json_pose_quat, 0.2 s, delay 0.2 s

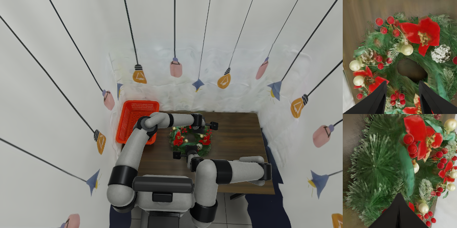R 313 -120 109, 62 12 -77, 77 5 63, 0. L 420 -180 172, 13 -18 -98, -98 12 -15, 39. Camera -106 -37 1244, 51 3 -86, 4 -100 -1
{"right": {"position": [0.313, -0.120, 0.109], "rotation": [0.203, 0.636, 0.694, 0.269], "gripper": 0.000}, "left": {"position": [0.420, -0.180, 0.172], "rotation": [0.012, 0.653, -0.749, 0.110], "gripper": 0.039}}

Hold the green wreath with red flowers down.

{"right": {"position": [0.313, -0.121, 0.109], "rotation": [0.205, 0.637, 0.693, 0.268]}, "left": {"position": [0.418, -0.193, 0.150], "rotation": [0.016, 0.639, -0.762, 0.106], "gripper": 0.034}}
